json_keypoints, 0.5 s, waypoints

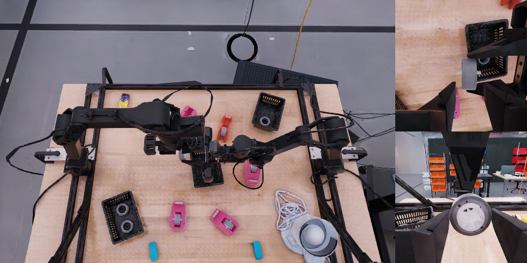R -1 74 178, 1 100 0, 100 -1 0, 42. L -4 92 219, 0 -19 -98, -1 -98 19, 29. Camera -302 61 1060, 40 -3 -92, -1 -100 3
{"right": {"points": [-1.1, -46.2, 178.6, -31.3, 74.0, 178.0, 30.3, 73.7, 178.1]}, "left": {"points": [-4.1, 113.9, 336.4, -4.7, 67.7, 223.0, -4.2, 115.6, 214.0]}}

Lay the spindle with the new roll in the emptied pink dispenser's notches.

{"right": {"points": [-1.1, -46.1, 178.7, -10.5, 74.0, 178.2, 9.5, 73.9, 178.3]}, "left": {"points": [-4.4, 109.0, 316.3, -4.5, 63.5, 202.5, -4.5, 112.1, 193.8]}}
